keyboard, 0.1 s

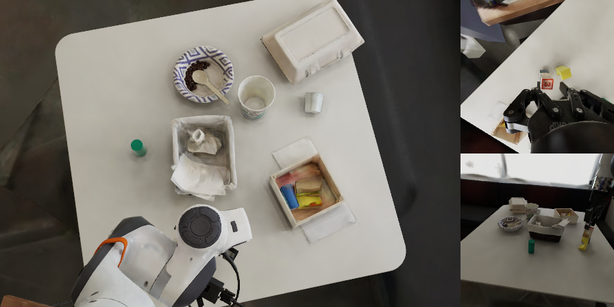R -48 1207 97, 0 100 1, -87 -1 49, 54. Camera 1311, 0 97 24, 100 0 0

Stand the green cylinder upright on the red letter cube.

> a3 r5 w5 x1
